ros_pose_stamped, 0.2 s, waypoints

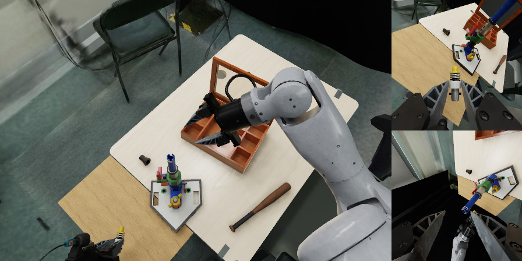R 367 -165 307, 31 74 -60, -73 -22 -65, 49. L 257 125 130, 29 -58 -76, -53 -76 38, 24. Camera 91 -19 902, 41 -23 -88, -48 -88 0
right_pose: {position: {x: 0.3667, y: -0.1655, z: 0.3067}, orientation: {x: -0.779, y: 0.440, z: 0.050, w: 0.445}}
right_gripper: {position: 0.0494}
left_pose: {position: {x: 0.2573, y: 0.1247, z: 0.1299}, orientation: {x: 0.911, y: -0.225, z: 0.222, w: 0.266}}
left_gripper: {position: 0.0237}

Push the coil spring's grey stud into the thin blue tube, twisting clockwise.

right_pose: {position: {x: 0.3495, y: -0.1343, z: 0.2987}, orientation: {x: -0.795, y: 0.401, z: 0.054, w: 0.453}}
right_gripper: {position: 0.0496}
left_pose: {position: {x: 0.2600, y: 0.1222, z: 0.1377}, orientation: {x: 0.890, y: -0.269, z: 0.219, w: 0.295}}
left_gripper: {position: 0.0000}
